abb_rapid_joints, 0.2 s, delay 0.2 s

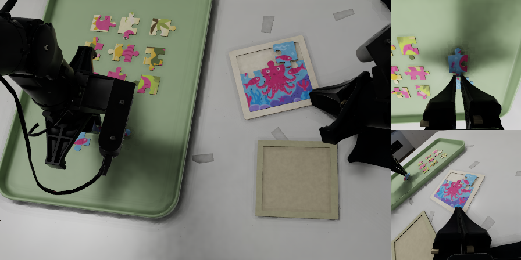R joints 19 127 -39 -48 -49 32, 321 -55 15, 35 75 -56, 70 -61 -37, 0. L joints -9 106 -44 -3 31 91, 271 257 27, 1 -3 -100, -99 13 -2, 8. Camera 1 0 709, 36 15 -92, 6 -99 -14
T_ROB_R: MoveAbsJ [19.0,127.4,-39.3,-48.1,-48.9,32.2], vmax, fine, tool0;
T_ROB_R: g_MoveTo 0.0;
T_ROB_L: MoveAbsJ [-8.6,106.0,-44.4,-2.6,30.9,90.6], vmax, fine, tool0;
T_ROB_L: g_MoveTo 7.5;

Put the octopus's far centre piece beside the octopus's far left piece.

T_ROB_R: MoveAbsJ [19.1,127.2,-39.4,-48.6,-47.4,33.6], vmax, fine, tool0;
T_ROB_L: MoveAbsJ [-8.3,107.6,-43.5,-2.4,29.2,90.8], vmax, fine, tool0;
T_ROB_L: g_MoveTo 2.6;
